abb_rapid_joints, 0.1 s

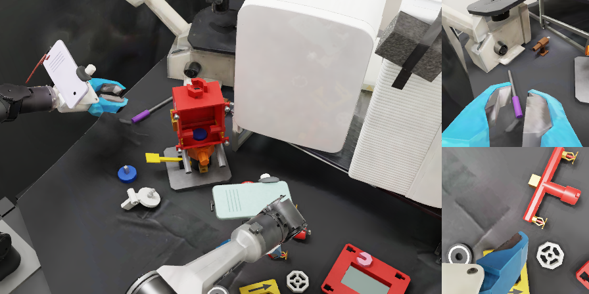R joints -10 82 -61 22 67 74, 286 -241 93, 23 27 -93, 67 -74 -5, 106. L joints 17 83 -54 -69 31 -125, 475 261 142, 83 -30 -46, -43 -88 -20, 23. Camera -191 -482 1119, 53 34 -78, 54 -84 0
T_ROB_R: MoveAbsJ [-10.0,81.9,-61.3,22.1,67.1,74.2], vmax, fine, tool0;
T_ROB_R: g_MoveTo 106.2;
T_ROB_L: MoveAbsJ [17.0,83.2,-54.0,-68.7,30.7,-124.8], vmax, fine, tool0;
T_ROB_L: g_MoveTo 22.8;

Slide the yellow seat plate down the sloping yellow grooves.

T_ROB_R: MoveAbsJ [-9.7,80.6,-59.2,12.9,66.7,74.0], vmax, fine, tool0;
T_ROB_R: g_MoveTo 107.7;
T_ROB_L: MoveAbsJ [17.0,83.2,-54.0,-68.9,30.7,-124.7], vmax, fine, tool0;
T_ROB_L: g_MoveTo 23.7;
